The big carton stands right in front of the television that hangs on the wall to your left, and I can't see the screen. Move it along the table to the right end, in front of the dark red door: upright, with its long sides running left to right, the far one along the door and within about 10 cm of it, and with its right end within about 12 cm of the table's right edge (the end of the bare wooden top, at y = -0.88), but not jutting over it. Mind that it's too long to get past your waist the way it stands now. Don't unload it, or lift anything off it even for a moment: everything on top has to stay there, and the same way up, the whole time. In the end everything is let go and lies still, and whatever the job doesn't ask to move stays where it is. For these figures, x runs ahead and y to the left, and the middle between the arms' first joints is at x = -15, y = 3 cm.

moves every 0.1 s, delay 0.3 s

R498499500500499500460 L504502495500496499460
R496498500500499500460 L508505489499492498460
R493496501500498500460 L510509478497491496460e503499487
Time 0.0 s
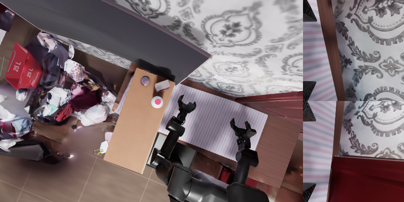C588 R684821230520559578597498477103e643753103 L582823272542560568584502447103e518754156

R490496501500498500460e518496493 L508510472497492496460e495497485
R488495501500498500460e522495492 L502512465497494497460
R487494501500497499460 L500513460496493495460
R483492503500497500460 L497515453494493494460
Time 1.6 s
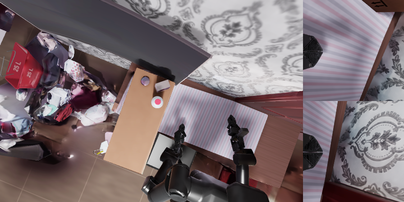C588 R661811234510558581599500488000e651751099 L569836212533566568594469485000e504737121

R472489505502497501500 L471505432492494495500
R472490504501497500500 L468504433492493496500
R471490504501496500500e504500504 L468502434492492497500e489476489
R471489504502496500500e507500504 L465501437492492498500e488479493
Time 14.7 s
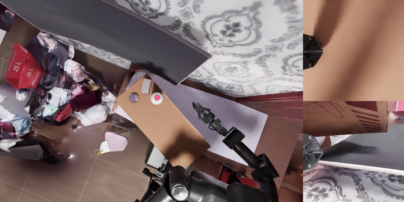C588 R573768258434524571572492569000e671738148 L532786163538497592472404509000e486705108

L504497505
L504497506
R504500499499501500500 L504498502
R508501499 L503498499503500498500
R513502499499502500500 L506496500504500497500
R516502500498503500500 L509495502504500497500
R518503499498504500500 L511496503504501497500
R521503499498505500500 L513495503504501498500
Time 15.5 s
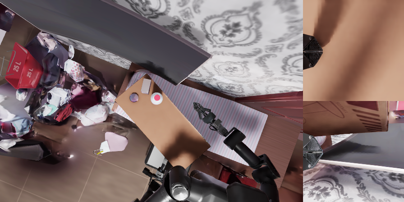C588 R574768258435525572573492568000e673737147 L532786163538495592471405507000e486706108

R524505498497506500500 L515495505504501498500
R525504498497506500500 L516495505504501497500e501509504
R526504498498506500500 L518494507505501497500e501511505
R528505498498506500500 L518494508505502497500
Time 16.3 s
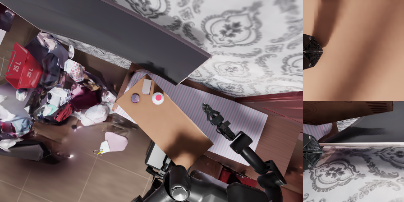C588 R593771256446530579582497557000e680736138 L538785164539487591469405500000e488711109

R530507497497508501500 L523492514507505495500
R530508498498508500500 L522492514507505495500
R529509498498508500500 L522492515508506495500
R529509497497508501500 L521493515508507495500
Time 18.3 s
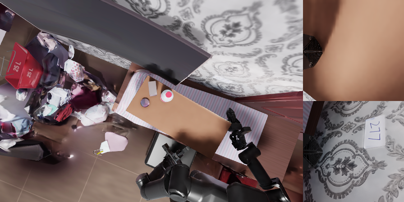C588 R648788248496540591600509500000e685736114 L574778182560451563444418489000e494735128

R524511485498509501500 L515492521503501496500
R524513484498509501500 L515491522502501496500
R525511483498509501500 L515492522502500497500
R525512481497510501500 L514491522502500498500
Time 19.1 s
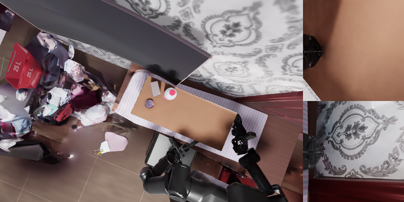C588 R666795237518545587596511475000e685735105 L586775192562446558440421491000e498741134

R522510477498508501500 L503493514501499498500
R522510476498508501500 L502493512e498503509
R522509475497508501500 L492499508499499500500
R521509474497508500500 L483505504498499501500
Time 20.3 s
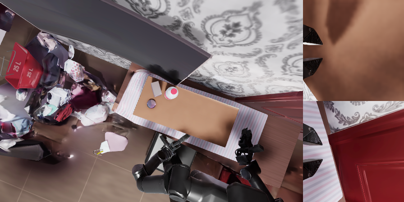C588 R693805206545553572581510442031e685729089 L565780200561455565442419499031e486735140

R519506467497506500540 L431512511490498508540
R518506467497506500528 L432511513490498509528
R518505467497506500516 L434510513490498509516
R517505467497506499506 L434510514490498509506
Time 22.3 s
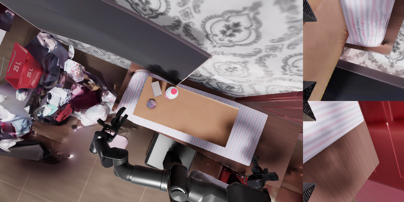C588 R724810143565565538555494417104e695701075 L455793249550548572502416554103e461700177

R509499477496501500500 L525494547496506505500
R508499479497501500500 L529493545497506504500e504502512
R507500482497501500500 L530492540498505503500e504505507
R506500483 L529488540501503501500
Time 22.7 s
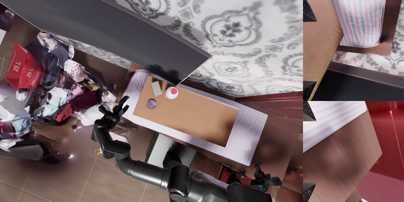C588 R728810133566567534552491415104e698696077 L460793268550559564514422561103e463699186

R504500488 L523492528500503500500
R503500489498500500500 L518495522
R502500493 L510497514
R500500498 L505497507
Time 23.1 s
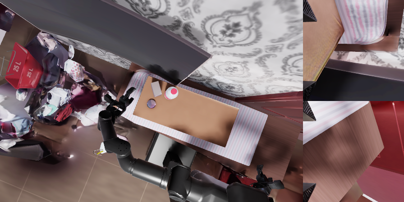C588 R731809127567568531551489415104e700693080 L470792280550565557523426564103e465699190

R499501499
R499501499
R499501499
hold
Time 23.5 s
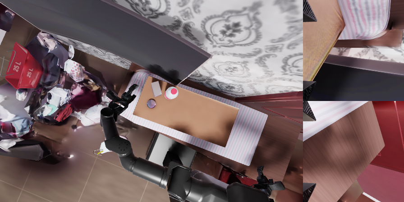C588 R732809125567568530551487415104e701692081 L475790285551564557523426563103e466701192

hold
L507500495499502499500
L515500490499504497500
L517499488498505497500
L516499490498504498500
L515499492499503498500e497500491
L514501491e496503488
L512500494500501498500
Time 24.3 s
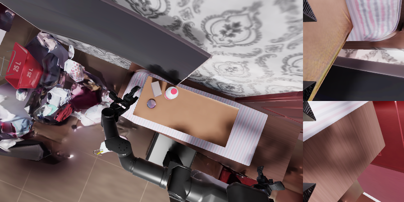C588 R732809124567568530551487415104e701692080 L480791282556563553523426564103e466701191

L510501492
L512499493499502498500
L517498491498503497500e500507492
L520498490499505496500e501511494
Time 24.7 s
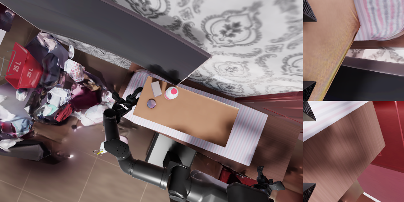C588 R731809124567568530551487415104e701692080 L486790279559563551524426563103e464701188

L525496489500506494500
L525495487499507494500
L525494486499507493500
L527493484499508492500
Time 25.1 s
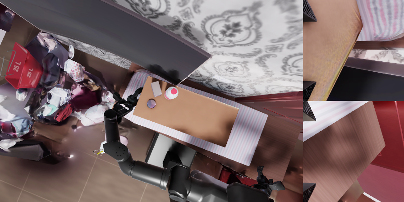C588 R731809124567568530551487415104e701692080 L488790278560563550524426563104e464702186

L526492486499508493500
L527491486499508492500e504511501
L528489486499508491500e505512501
L531487486500508490500
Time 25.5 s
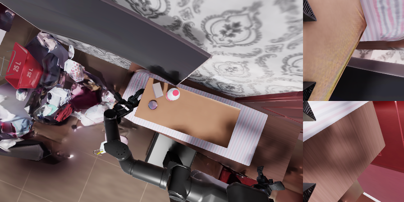C588 R731809124567568530551487415104e701692080 L491790276564561547524426563104e465704187

L531485486501508491500
L532484485500509491500
L534483484500509490500
L534481485500509489500
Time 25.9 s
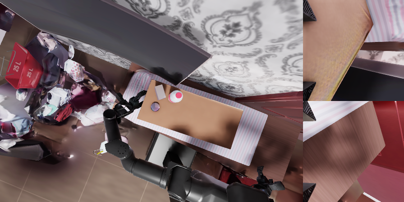C588 R731809124567568530551487415104e701692080 L495789271570558541523426563104e467707188

L533481485500508490500
L533481487501508490500
L533481485501508490500
L533480485500508490500
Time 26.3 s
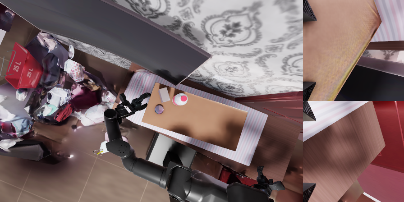C588 R731809124567568530551487415104e701692080 L502787266577553534523426563104e467708189

L533480485500508490500
L533480485500508490500
L533479486500508490500e500495506
L533479485501508490500e500494507
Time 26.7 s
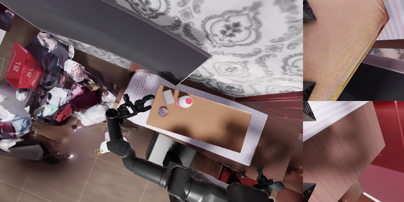C588 R731809124567568530551487415104e701692080 L510784262583548529522425563105e468709189

L532479485501509490500
L531479485500508490500
L531479487500507490500
L530479487500507491500
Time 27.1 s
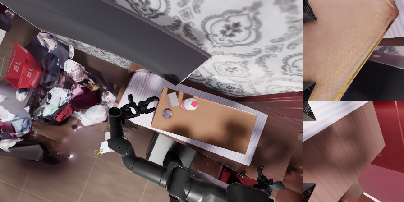C588 R731809124567568530551487415104e701692080 L517781257588542522521425562105e468708190

L531478487501507490500e500495505
L531478486501507490500e500494506
L530479487501507491500
L529479489501506491500
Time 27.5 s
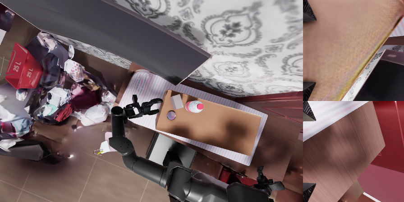C588 R731809124567568530551487415104e701692080 L524779254591538516520424562105e468708191

L529479489500506491500
L530479488500506491500
L530478488501506491500e500496505
L529478489501505491500e500495506
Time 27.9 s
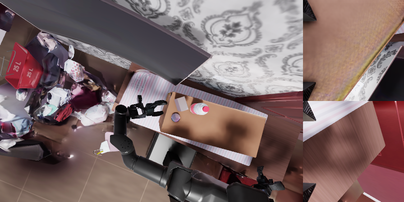C588 R731809124567568530551487415104e701692080 L532776249595531510519423561105e469707192

L528478489500506492500
L527479490500506492500
L528478490500505491500
L529478489500505491500
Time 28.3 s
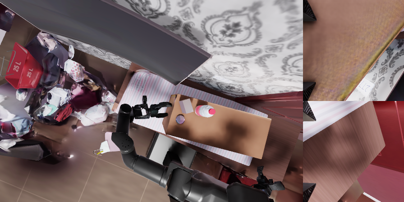C588 R731809124567568530551487415104e701692080 L540773246596526505518422560105e469706193

L529478489500505491500e502499506
L528478491500505491500e503499507
L527478492501505492500
L528477493501505492500
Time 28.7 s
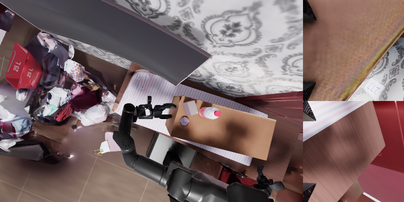C588 R731809124567568530551487415104e701692080 L548770242598521499517422560105e469707194

L528478492501505492500
L529478491501505492500
L528478491500505492500
L527478491500505492500
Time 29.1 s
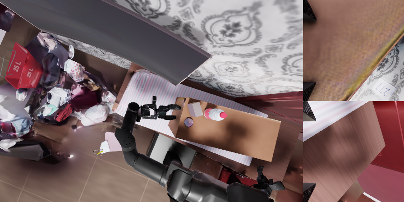C588 R731809124567568530551487415104e701692080 L555767239598517494517421559105e471708196

L527478491500504491500
L525478492500504492500e504500507
L523479493500504493500e504499508
L519480496501503494500
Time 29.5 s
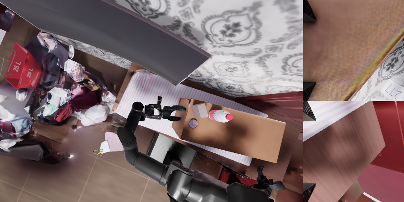C588 R731809124567568530551487415104e701692080 L562765237599513490517421559105e472710196

L516481497501502494500
L515482496500502494500
L514483496499502494500
L508489499499500497500
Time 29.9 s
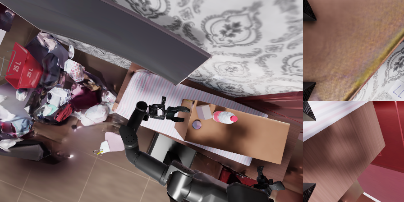C588 R731809124567568530551487415104e701692080 L569762235599510486516420558105e473710198

L502494502499499499500e497490504
L496503503499497501500e498492504
L492512505500497503500
L490527505499497503500
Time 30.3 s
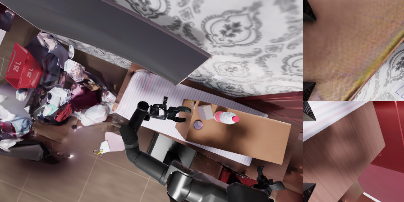C588 R731809124567568530551487415104e701692080 L571762234599509486516421559105e473710198

L490537504498496503500
L495542504498496503500
L496545502497496503500
L499541503498496503500
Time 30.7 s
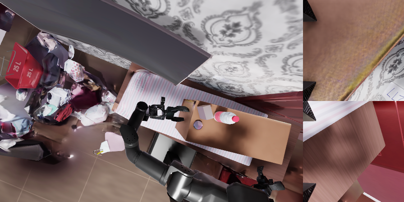C588 R731809124567568530551487415104e701692080 L568769236599512490516422560104e474711199

L501537502498496503500
L502525503499496502500
L502517501499497502500
L500507500e500498502
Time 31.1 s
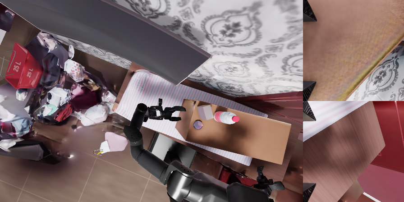C588 R731809124567568530551487415104e701692080 L566786236598517494517425563103e480721198

L499503499e499497503
hold
L499499502
hold
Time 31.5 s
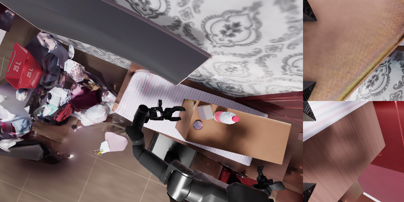C588 R731809124567568530551487415103e701692080 L567792236598519497517426565103e482723197

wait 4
L503499498
L507498495499501500500
L507498492
L506499494498502499500
L508496493498502498500
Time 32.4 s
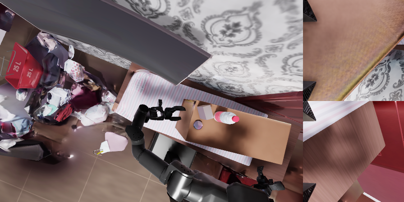C588 R731809124567568530551487415103e701692080 L568792237598519497517426565103e481723198

L513493495498502497500
L515490493498503495500
L518486491498503494500
L518486491498503494500
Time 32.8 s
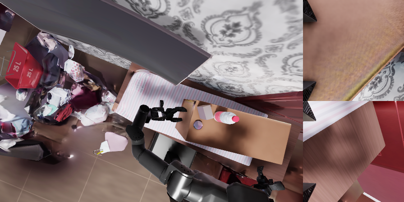C588 R731809124567568530551487415103e701692080 L570791235598519495518427566104e481723198

L519486490498503494500
L521485491499503494500
L522484491499503494500
L523483491499503493500
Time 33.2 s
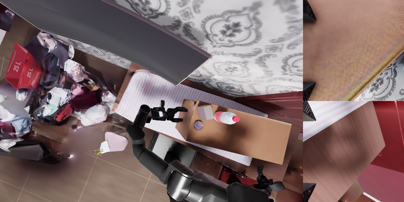C588 R731809124567568530551487415103e701692080 L571791234598518493518428567105e482723198

L523483491499503493500
L524483491499503493500
L524482491499503493500
L523482492499503493500e507503506
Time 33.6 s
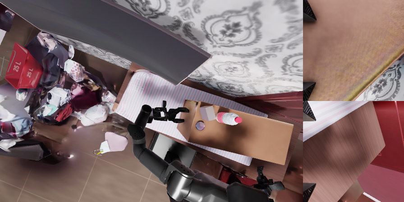C588 R731809124567568530551487415103e701692080 L575790233598517491518428567105e483724199

L523482492499504493500e508503507
L523481493499504493500
L522481493500503493500
L522481493500503492500
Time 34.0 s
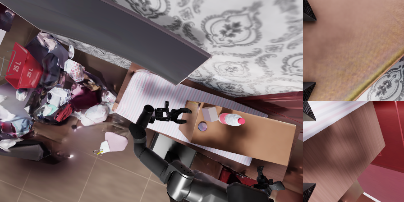C588 R731809124567568530551487415103e701692080 L579789231598515489518429568105e484725199

L522481493500503492500
L523481493499503492500
L522481494499503493500
L522481494499504493500
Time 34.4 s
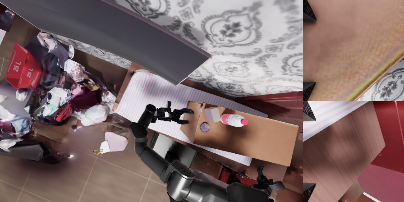C588 R731809124567568530551487415103e701692080 L582787230598512487518428567105e486726200

L522481494500503493500
L522481494500503493500
L522481494500503493500
L522481494500503492500
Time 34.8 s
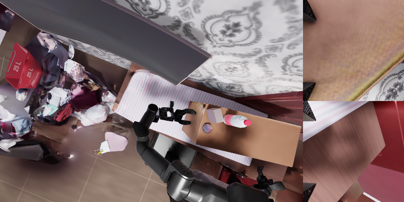C588 R731809124567568530551487415103e701692080 L587786228598510484518428567105e488727201

L521481494500503492500
L521481494499503493500e511502509
L521481495499503493500e510501509
L521481496500503493500
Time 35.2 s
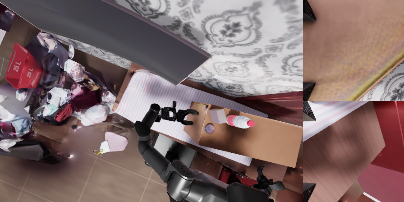C588 R731809124567568530551487415103e701692080 L591785227598507482518428567105e491729202

L521481496500503493500
L521481496500503493500
L521481496500503493500
L521481495500503494500
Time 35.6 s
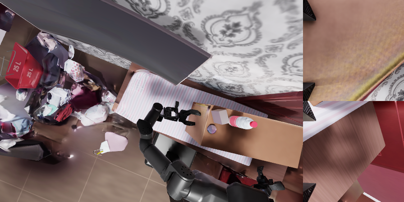C588 R731809124567568530551487415103e701692080 L594784226598505479518428567105e493729204

L521481495500503494500
L521480495500502493500
L521480495500502493500
L521481495500503493500
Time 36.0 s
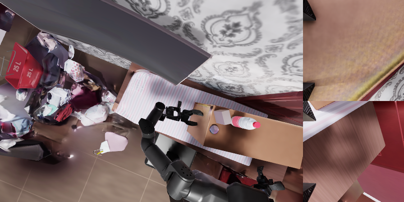C588 R731809124567568530551487415103e701692080 L598782225597503477518427566105e496730205

L521481495500503493500e512501508
L521481495500503494500e511500508
L521481496500503494500
L521481496500502494500
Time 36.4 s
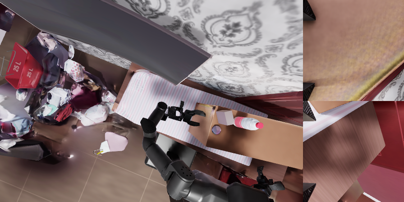C588 R731809124567568530551487415103e701692080 L602781224597500475517426565105e499731206

L521480495500502494500
L520481495499502494500
L521480495499503493500
L522480495500503493500
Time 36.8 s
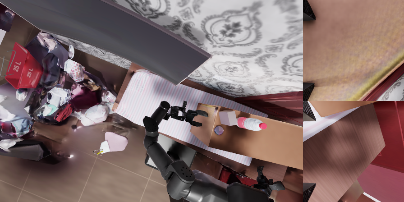C588 R731809124567568530551487415103e701692080 L606779224596499473517426565105e501732208

L521480496500502494500
L520480496500502494500
L520480495500503494500
L521480495500503494500e513500508
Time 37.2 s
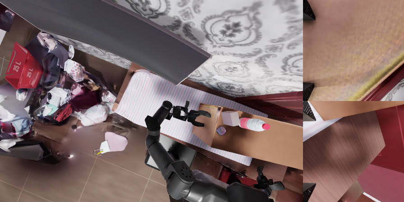C588 R731809124567568530551487415103e701692080 L610778223596497471517425564105e504733208

L521480495500503494500
L520480495500502494500
L520480495499502493500
L520480495499503494500
